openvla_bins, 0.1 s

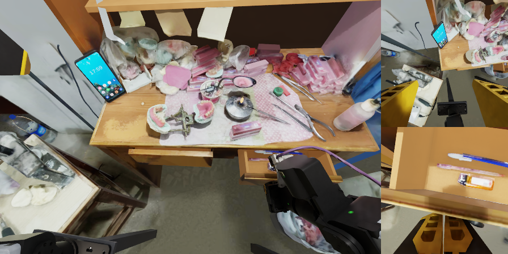R 229 169 472, -4 10 99, 99 -13 5, 0. L -302 -97 256, 13 3 99, 99 11 -13, 93. Camera 612, -6 -49 -87

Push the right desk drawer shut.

129 122 133 132 131 134 0 128 128 128 128 128 128 255
